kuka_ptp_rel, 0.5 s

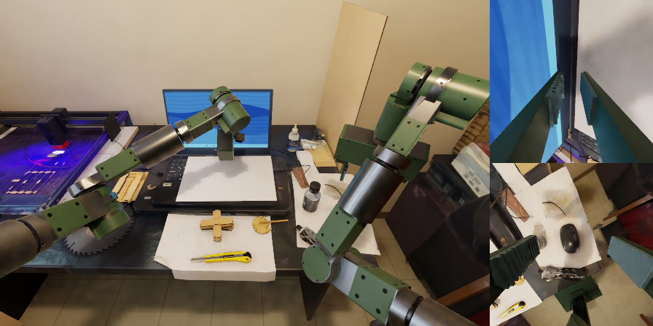R joints 153 -121 -70 -106 -66 131 -15, 545 -290 156, 23 -14 -96, -51 -86 0, 86. L joints -152 -102 149 -63 -22 91 32, 781 53 86, 49 0 -87, -87 0 -49, 21. Torso joints 572. Base. Head 0 40. Camera 137 -1 559, 77 0 -64, -1 -100 0

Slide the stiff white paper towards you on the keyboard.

L: PTP_REL {A1 1.94, A2 -2.19, A3 -3.42, A4 5.40, A5 4.31, A6 -3.71, A7 3.43}
L: GRIP(0.0)
